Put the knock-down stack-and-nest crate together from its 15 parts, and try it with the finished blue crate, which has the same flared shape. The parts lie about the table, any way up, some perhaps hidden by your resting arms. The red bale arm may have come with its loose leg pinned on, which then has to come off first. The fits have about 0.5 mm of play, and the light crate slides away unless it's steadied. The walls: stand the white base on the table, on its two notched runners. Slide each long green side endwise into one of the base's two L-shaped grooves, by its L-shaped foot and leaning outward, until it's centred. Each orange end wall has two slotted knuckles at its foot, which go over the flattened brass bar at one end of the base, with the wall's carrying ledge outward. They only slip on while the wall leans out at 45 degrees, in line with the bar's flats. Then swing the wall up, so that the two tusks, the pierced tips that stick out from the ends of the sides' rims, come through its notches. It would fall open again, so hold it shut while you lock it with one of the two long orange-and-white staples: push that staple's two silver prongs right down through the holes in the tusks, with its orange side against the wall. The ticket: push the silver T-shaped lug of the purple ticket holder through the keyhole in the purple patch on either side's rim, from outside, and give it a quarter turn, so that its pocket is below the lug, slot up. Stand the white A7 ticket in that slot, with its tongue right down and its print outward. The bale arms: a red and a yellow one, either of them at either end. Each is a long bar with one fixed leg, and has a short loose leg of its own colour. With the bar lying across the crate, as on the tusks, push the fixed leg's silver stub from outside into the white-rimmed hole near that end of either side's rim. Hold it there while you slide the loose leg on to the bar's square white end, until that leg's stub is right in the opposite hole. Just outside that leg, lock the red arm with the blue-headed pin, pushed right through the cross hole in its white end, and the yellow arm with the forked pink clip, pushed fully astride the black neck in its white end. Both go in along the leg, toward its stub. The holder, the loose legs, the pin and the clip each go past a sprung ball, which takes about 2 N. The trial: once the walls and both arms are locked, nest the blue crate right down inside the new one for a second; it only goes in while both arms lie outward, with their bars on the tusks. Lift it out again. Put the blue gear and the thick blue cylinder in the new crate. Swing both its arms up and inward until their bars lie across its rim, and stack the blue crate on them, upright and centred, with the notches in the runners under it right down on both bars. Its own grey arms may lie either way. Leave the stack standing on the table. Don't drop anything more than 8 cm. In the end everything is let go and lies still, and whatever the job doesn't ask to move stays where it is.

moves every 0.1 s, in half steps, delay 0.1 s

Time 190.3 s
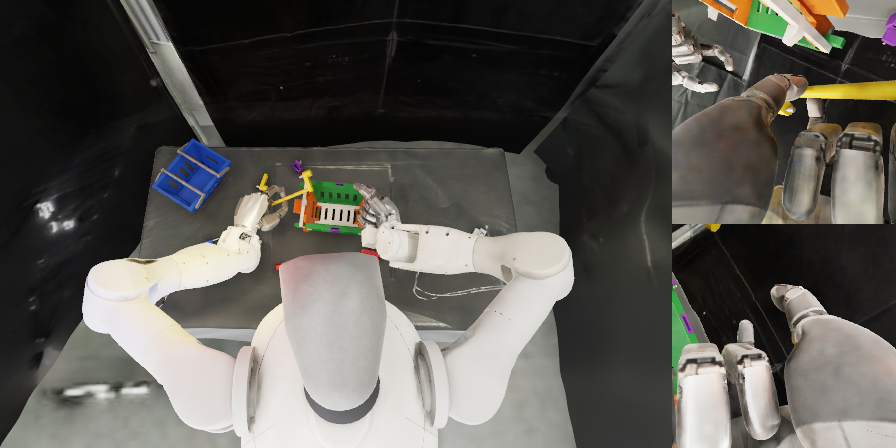C571 R514750367422485561487409461034e602698296 L467762365564556552459467585007e394698284

R548412531585562491500e445782344 L585442521527486478495
R562426538577564491500e426730365 L577448521525488479495
R564446538561562492500e414676393 L573450520523488481495
R546476533532544494500e426610433 L559460516517490485495
R507494524508518498500e451548479 L545470511513494489495
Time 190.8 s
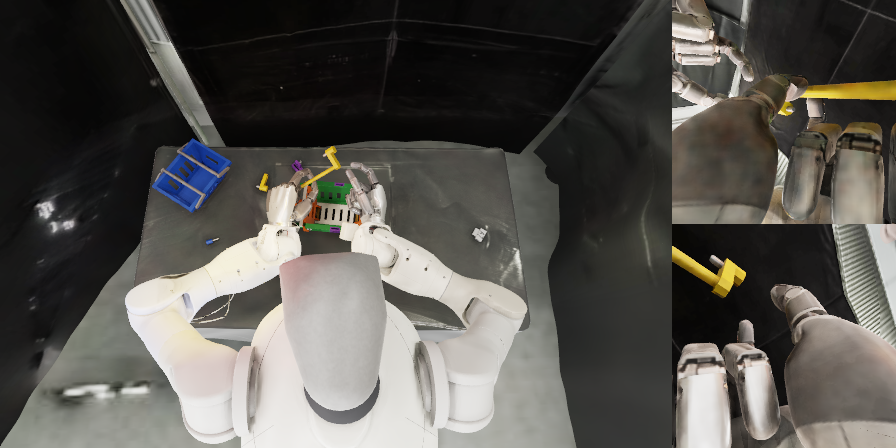C571 R513732373439455566467439428034e593740279 L489745372564526572441456568007e404724280

R489492513 L528480508508496492495
R492494508 L518490503504496496495
R498498504 L512492503504498498495e519532481
Re485518481 L510496503e517530481
Re485518481 L504500500
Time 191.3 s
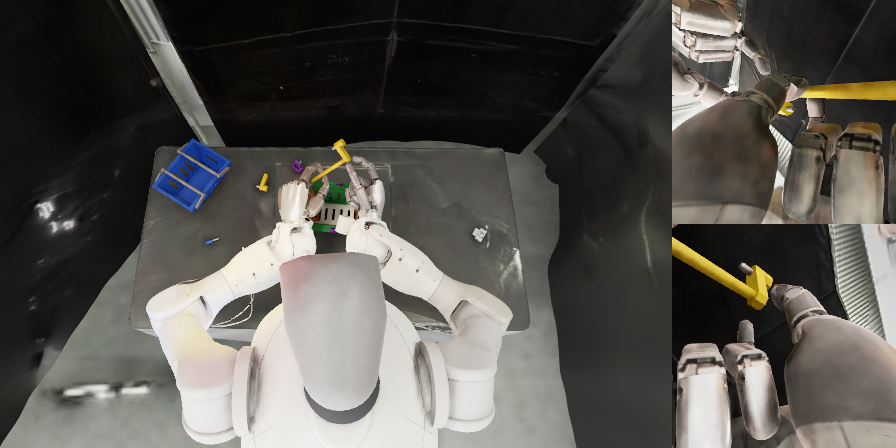C571 R512731375440454566466440428034e587745277 L494741373563520575438455564007e411733279

R498504500
hold
hold
hold
hold
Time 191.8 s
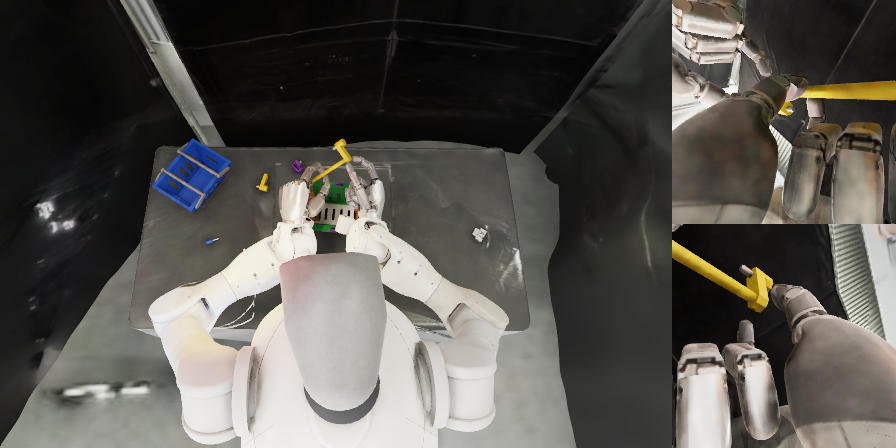C571 R512731375441455566466439428034e586747276 L494742373563520575438455564007e412734278

hold
hold
R496498504
R494494508
R494492508
R494494508500502502500e475518488
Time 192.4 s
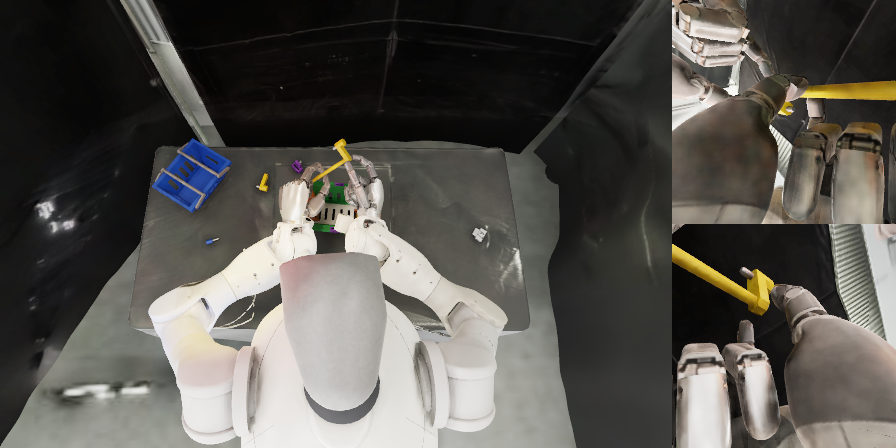C571 R511730376441454566467439428034e584747276 L494742373563520575438455564007e412734278

R496496508e471522482
R494500506
R496496506
R496494506
R498496504e481514487
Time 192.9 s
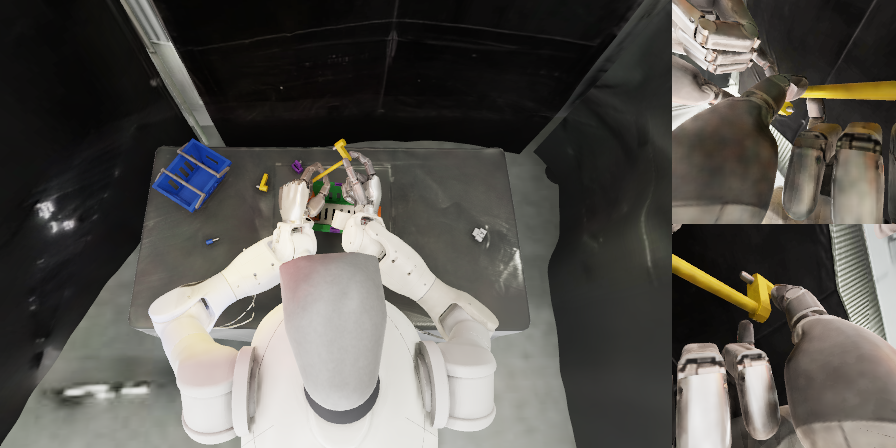C571 R510729378441454567467439428034e581750275 L494742373563520575438455564007e412734278

R498498504e477516485
R494500504
R496496506
R496496506
R496496506e484508495
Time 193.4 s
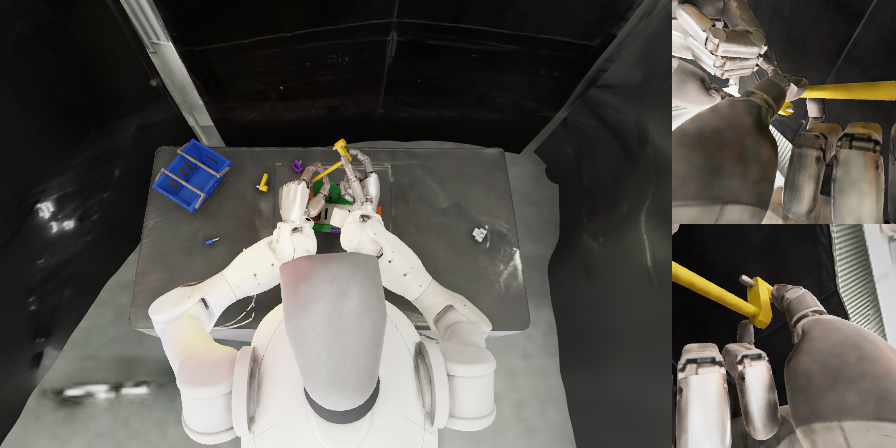C571 R508728379441454567467439428034e577751274 L494742373563520575438455564007e412734278

R496496506e482510493
R496498504
R496498504
R498498502502500500490
R500498500502500500490
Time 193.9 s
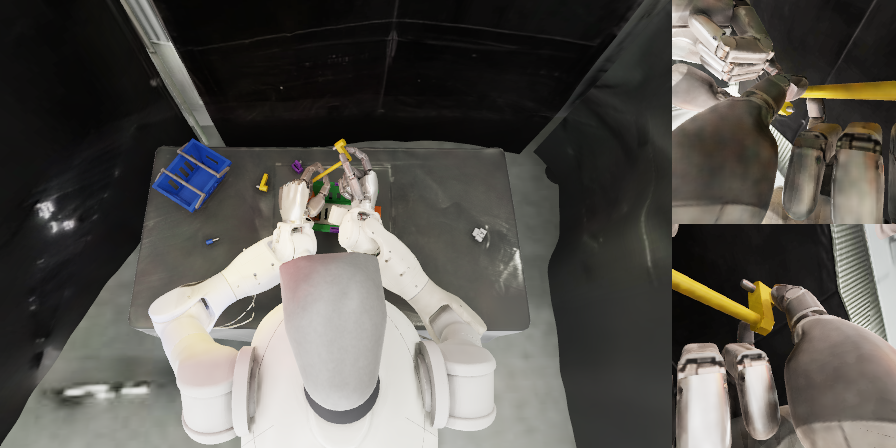C571 R507728380441454566467439428028e575752274 L494742373563520575438455564007e412734278

hold
hold
hold
hold
R500500500500500500477
R500500500500500500477
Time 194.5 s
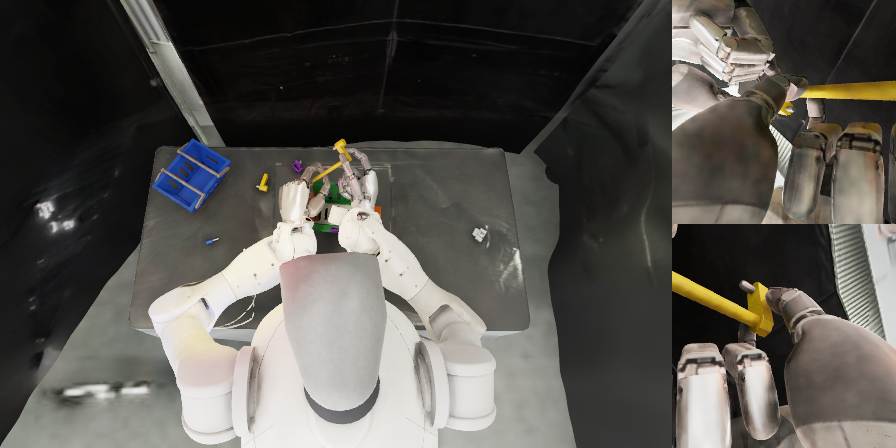C571 R507727380441453566467439428017e574752274 L494742373563520575438455564007e412734278

R500500500500500500486
R500500500500500500486
R500500500500500500486
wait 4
L500500500502498498521
L500500500502498498521
L500500500500500500513
hold
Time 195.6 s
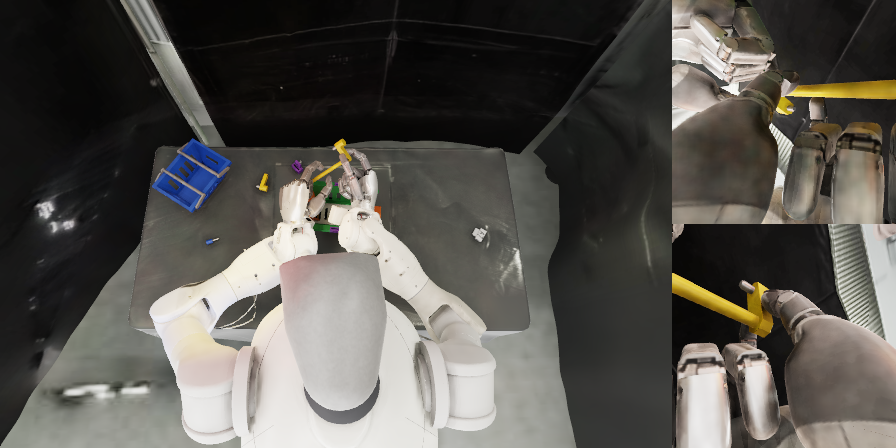C571 R507727380441453566467439428016e574752274 L494741373563519575437455563022e412734277

hold
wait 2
L494498494
L489496487
L487498487
L489498489e500524464
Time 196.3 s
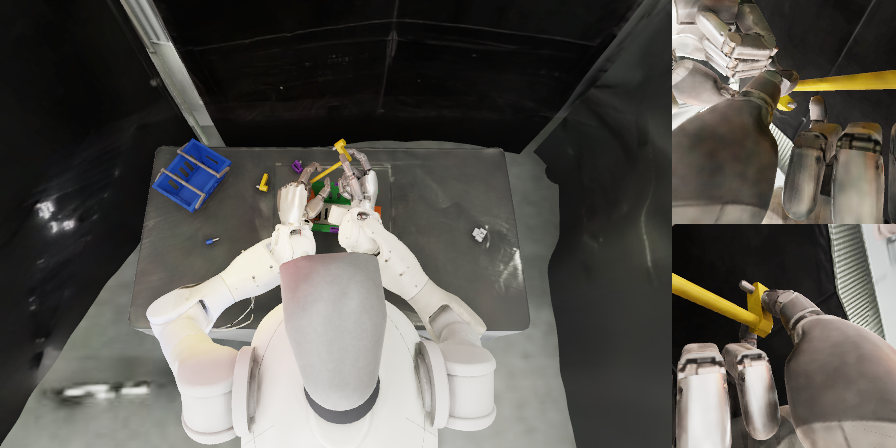C571 R507727380441453566467439428016e574752274 L492741372563519575438454563023e410734276

L491498489e505530458
L493504488
L494498492
L494498492e506518474
L494500494e510524467
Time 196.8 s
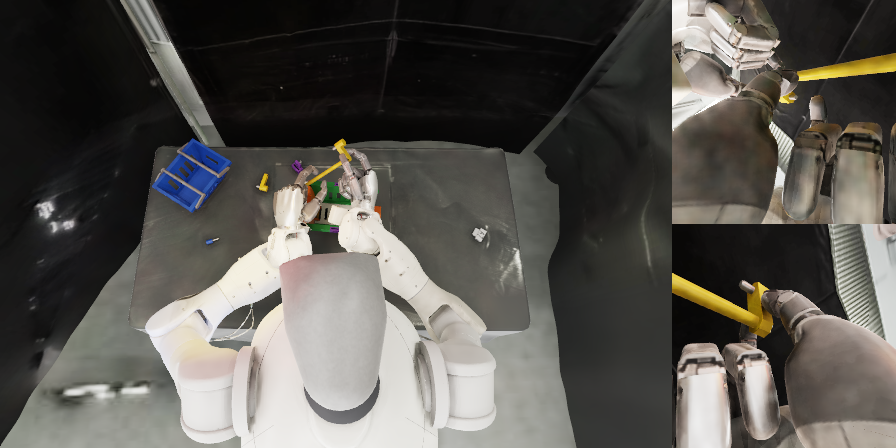C571 R507727380441453566467439428016e574752274 L490740369563519576437454563023e410738269

L496502492
L494498492
L494500494e510516475
L494500496e516524469
L496502494
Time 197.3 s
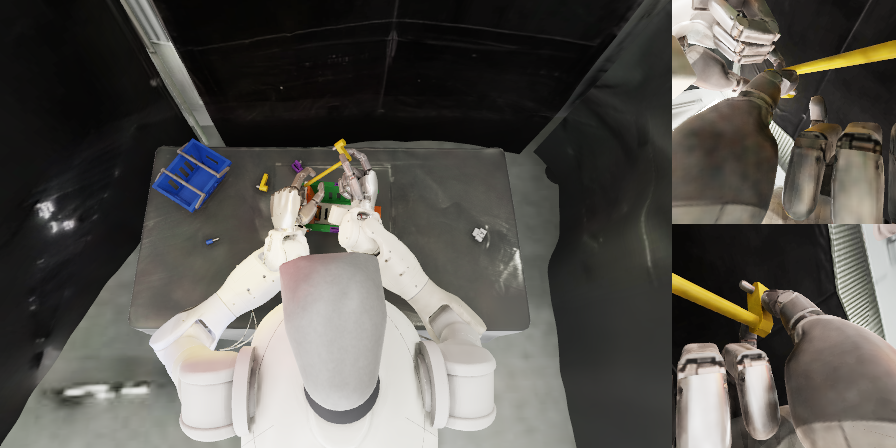C571 R507727380441453566467439428016e574752274 L488740367563519576437454563023e412742263

L496500494
L496498494e514516475
L494498494e520522467
L496502492
L496500494
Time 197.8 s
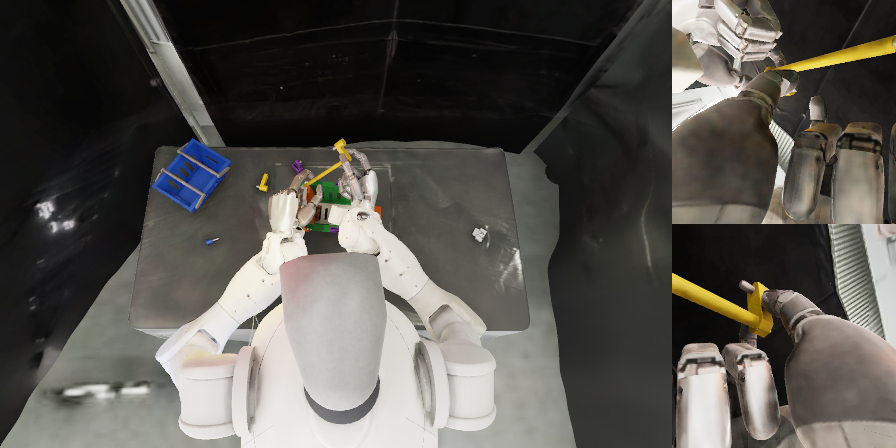C571 R507727380441453566467439428016e574752274 L487740366563519576437455563023e415746257

L496498494
L496498496e517514477
Le519516479
hold
hold
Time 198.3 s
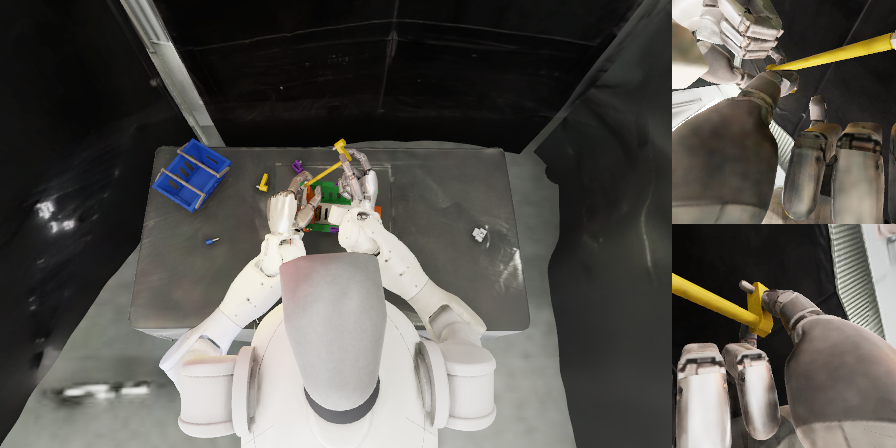C571 R507727380441453566467439428016e575752274 L486739365563519576437455563023e416747254

hold
hold
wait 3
R506508502490494499490
R514516505482488497490
R526524508472478494490
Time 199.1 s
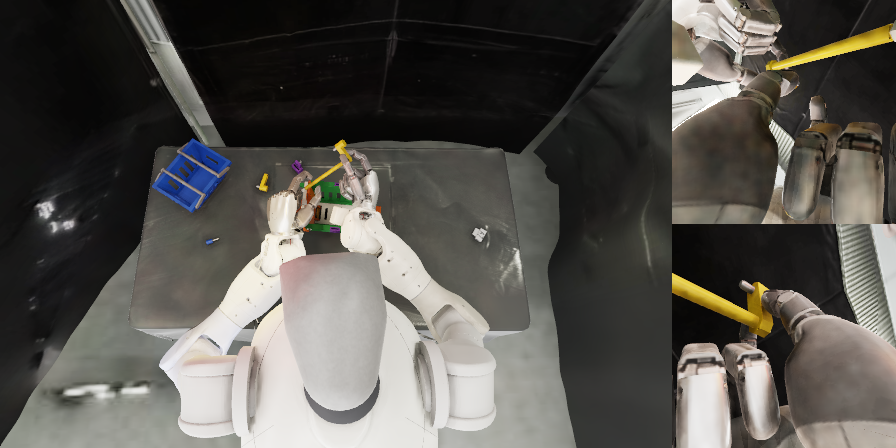C571 R508729381439457567469435430016e578751274 L486739365563519576437455563023e416747254

R531534510462468492490
R537538510459466489490
R539540512456466491490e567446514
R539548512456466491490e553446517
R539558512457466489490
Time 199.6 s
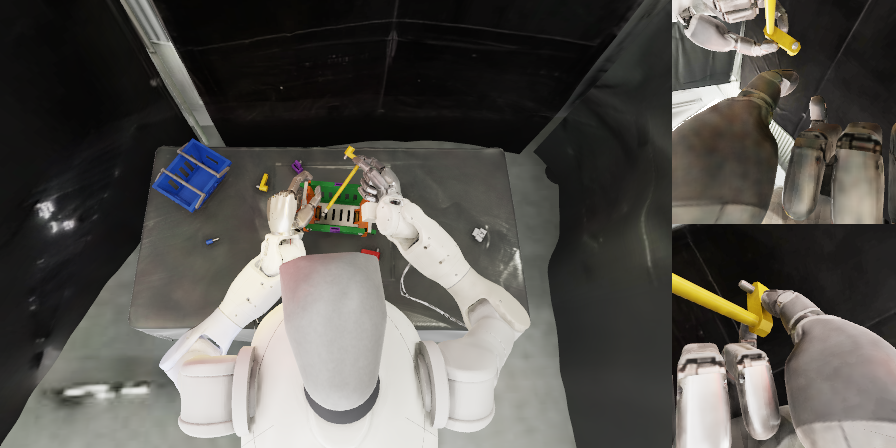C571 R517742384416490553483412456016e597736279 L486739365563519576437455563023e416747254

R539572514457466489490
R539584514456466491490
R535588512458466493490e514402571
R537586514458466491490
R539574516467472490490e464386592
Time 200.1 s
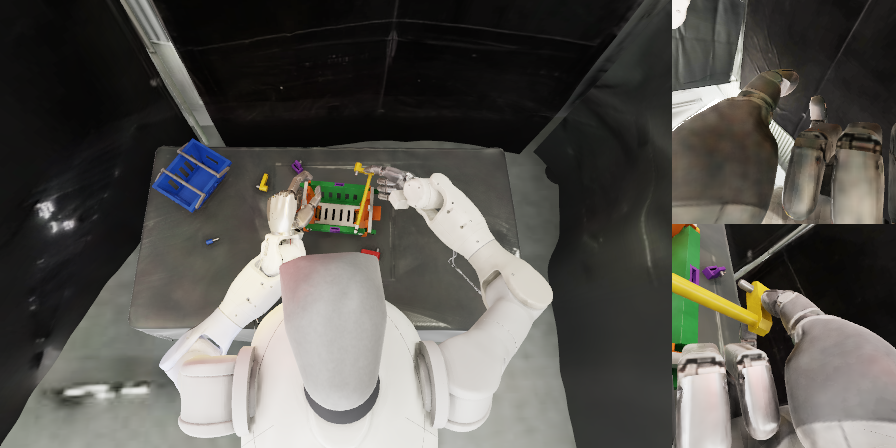C571 R526766385403512522485402491016e600720291 L486739365563519576437455563023e416747254

R535568514472476492490e437408586
R525550510484486495490e447450555
R510532505496494496490e466486526
R498520498
R498510498
